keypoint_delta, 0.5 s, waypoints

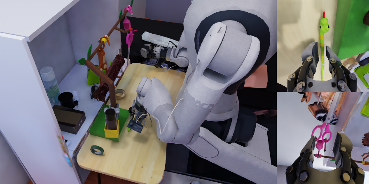R 23 821 1233, -93 2 36, -35 16 -92, 45. L -25 956 803, -30 95 8, -90 -31 30, 17. Camera 957, 0 69 73, 100 0 0

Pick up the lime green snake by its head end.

R499484507489513475504509500 L501483499515505497485495506
